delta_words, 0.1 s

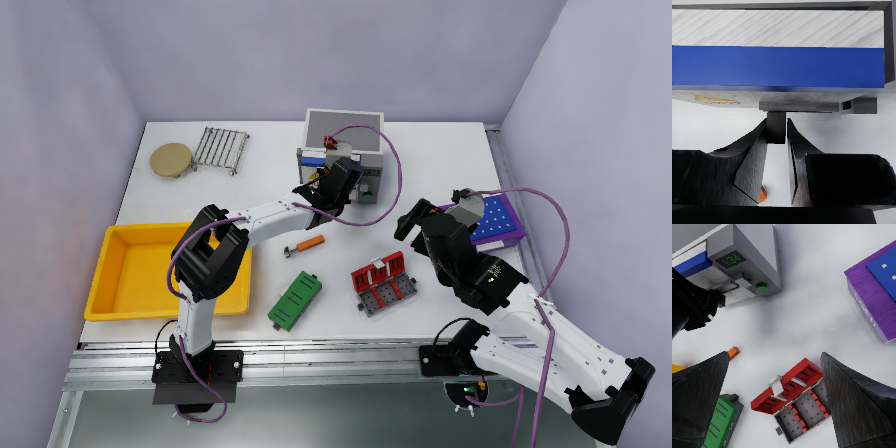R 190 736 415, -3 43 90, 90 41 -17, 83. L 10 843 592, 7 53 84, 100 0 -8, 16. Camera 956, 1 87 49, 100 -1 0

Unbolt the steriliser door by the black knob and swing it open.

R right 0 L right 5 up 4 near 13 tipaway 1 cw 13 tipright 1 close 4
